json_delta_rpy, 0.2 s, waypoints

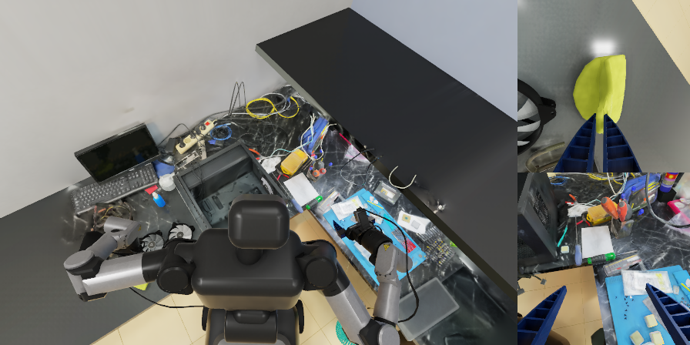R 240 -410 233, 74 31 -60, 40 -91 2, 102. L 60 528 73, -38 12 -92, -87 28 40, 9. Camera -186 -23 1382, 49 -1 -87, 0 -100 1

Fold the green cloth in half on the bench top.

{"left": {"position": {"x": 13.7, "y": -4.3, "z": -20.5}, "rotation": {"roll": 0.4, "pitch": 1.5, "yaw": -0.6}, "grip": 0.00}}
